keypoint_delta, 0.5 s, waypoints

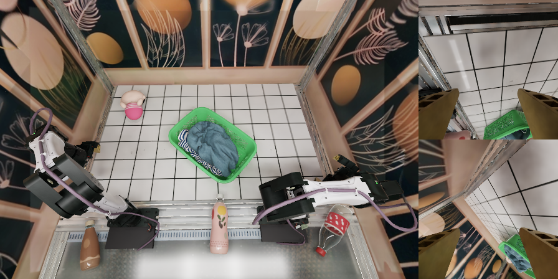R 447 680 257, 6 67 74, -51 66 -55, 92. L -480 729 304, 8 99 11, 5 -12 99, 92. Camera 849, 0 87 50, 100 0 0

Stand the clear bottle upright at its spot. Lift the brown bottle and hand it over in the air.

R503495434581598377468503483 L502486352431519461604479515
